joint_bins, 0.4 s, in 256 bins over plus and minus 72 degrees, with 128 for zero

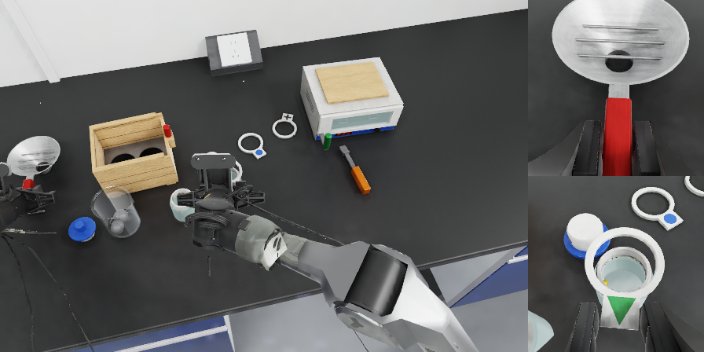R joints 46 134 -109 -49 54 82, 473 10 80, 71 -15 -68, -18 -98 3, 25. L joints 17 131 -92 -69 18 82, 582 417 46, 78 -6 -62, -7 -100 0, 16. Camera 18 34 778, 55 -13 -82, -23 -97 0

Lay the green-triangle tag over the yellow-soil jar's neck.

129 129 128 127 127 130 33 128 128 128 128 128 128 0
